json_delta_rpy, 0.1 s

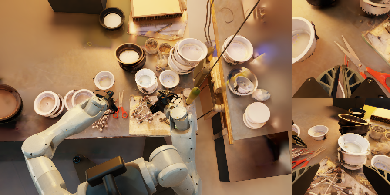R 351 -303 166, 77 22 -60, 27 -96 0, 80. L 463 -90 46, 31 -39 -87, -85 -52 -7, 4. Camera 5 -115 1377, 28 -12 -95, -39 -92 0

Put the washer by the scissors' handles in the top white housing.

{"left": {"position": {"x": 23.7, "y": 0.9, "z": 5.4}, "rotation": {"roll": -0.4, "pitch": -0.2, "yaw": 3.4}, "grip": 0.01}}
